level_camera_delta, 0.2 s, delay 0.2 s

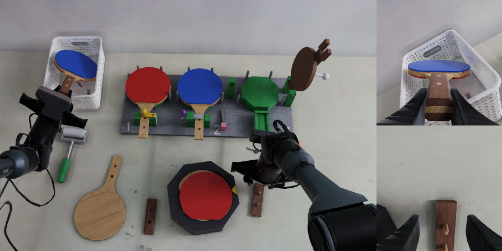R 184 902 309, -1 100 0, 98 1 -19, 45. L -327 816 520, 8 30 95, 87 45 -21, 24. Camera 946, 0 89 46, 100 0 0

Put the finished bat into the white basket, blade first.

R503501498500501500501 L498508500500500501476
